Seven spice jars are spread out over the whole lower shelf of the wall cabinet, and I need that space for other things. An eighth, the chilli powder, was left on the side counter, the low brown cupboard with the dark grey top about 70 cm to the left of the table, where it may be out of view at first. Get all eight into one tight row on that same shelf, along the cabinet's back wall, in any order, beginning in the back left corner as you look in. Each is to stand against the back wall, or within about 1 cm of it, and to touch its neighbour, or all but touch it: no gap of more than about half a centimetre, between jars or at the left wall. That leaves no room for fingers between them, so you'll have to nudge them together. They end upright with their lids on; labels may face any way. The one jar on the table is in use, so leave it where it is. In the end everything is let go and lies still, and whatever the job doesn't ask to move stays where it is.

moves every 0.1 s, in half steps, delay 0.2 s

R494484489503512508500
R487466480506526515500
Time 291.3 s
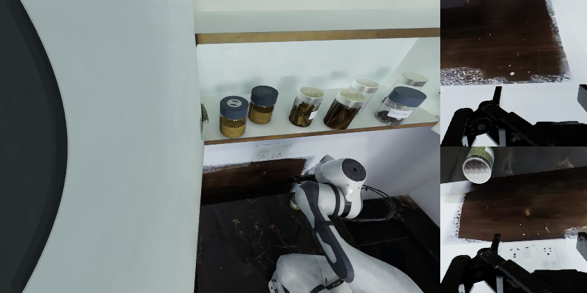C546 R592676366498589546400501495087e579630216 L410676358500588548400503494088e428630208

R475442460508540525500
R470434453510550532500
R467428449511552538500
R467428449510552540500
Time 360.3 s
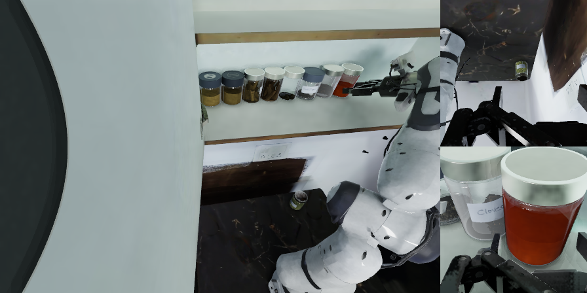C546 R634588425447542574581500558087e596606293 L467655343564576513481499598088e362648241

R527466413504508503500
R522464414504510503500
R523470426504508503500
R515482452502506502500
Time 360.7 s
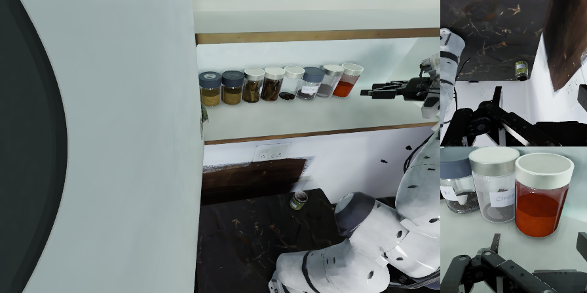C546 R640581408450539577584500555087e595605283 L467655343564576513481499598088e362648241

R513488466502504502500
R507496483
R503498492
R502502500
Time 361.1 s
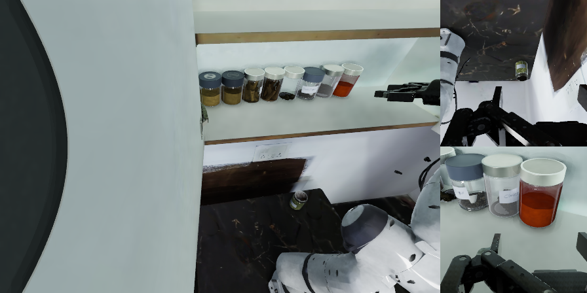C546 R643577399452537579586500552087e594604275 L467655343564576513481499598088e362648241

hold
R504502501
R504500501
R504500501
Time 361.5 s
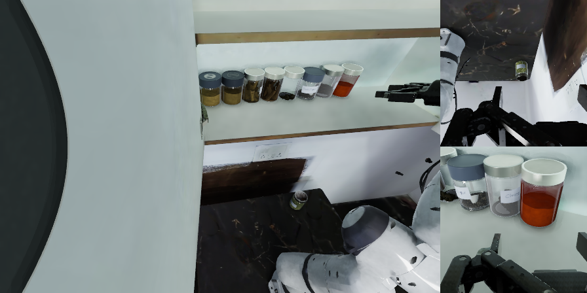C546 R643576398452537580586500552087e594604274 L467655343564576513481499598088e362648241

R504500501
R504500501
R504500501
hold
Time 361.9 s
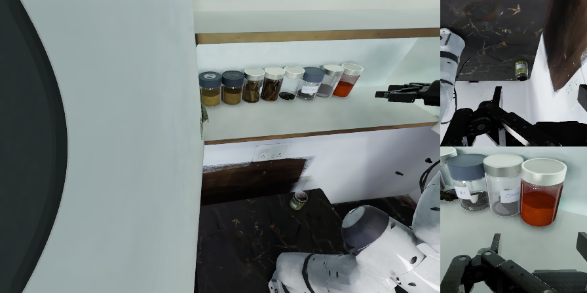C546 R643576398452537580586500552087e594604274 L467655343564576513481499598088e362648241

hold
hold
hold
hold
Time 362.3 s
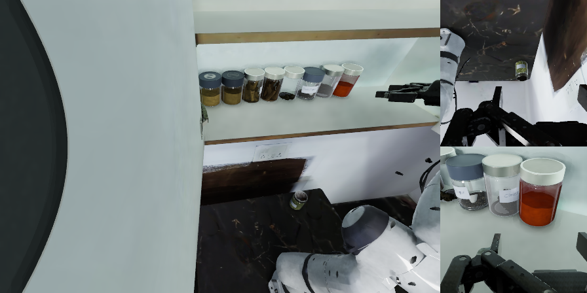C546 R643576398452537580586500551087e594604274 L467655343564576513481499598088e362648241

hold
hold
hold
hold
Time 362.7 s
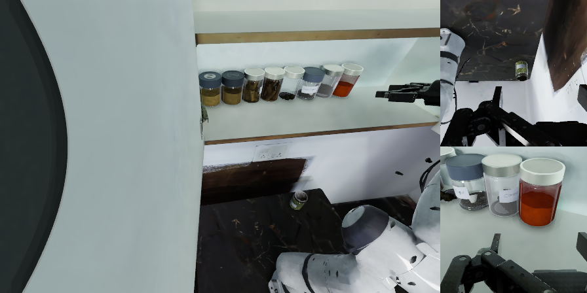C546 R643576398452537580586500551087e594604274 L467655343564576513481499598088e362648241

done
